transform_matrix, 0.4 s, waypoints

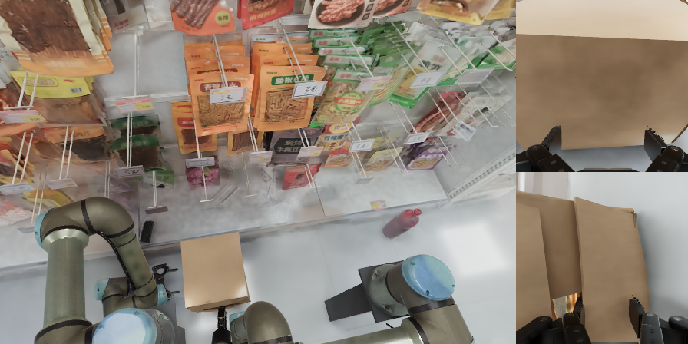R 85 149 74, 83 -16 -54, -54 0 -84, 50. L 230 328 115, 5 -86 -52, -100 -4 -3, 88. Camera -61 162 1539, 47 -17 -86, -19 -98 9
right matrix: -0.133 -0.545 0.828 0.085 -0.987 -0.001 -0.158 0.149 0.087 -0.839 -0.538 0.074; gripper: 0.050
left matrix: -0.001 -0.999 0.048 0.230 -0.516 -0.041 -0.855 0.328 0.856 -0.025 -0.516 0.115; gripper: 0.088

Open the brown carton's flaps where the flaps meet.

right matrix: -0.096 -0.589 0.803 0.071 -0.992 -0.005 -0.123 0.146 0.076 -0.808 -0.584 0.072; gripper: 0.040
left matrix: -0.001 -0.999 0.047 0.230 -0.517 -0.040 -0.855 0.328 0.856 -0.025 -0.516 0.115
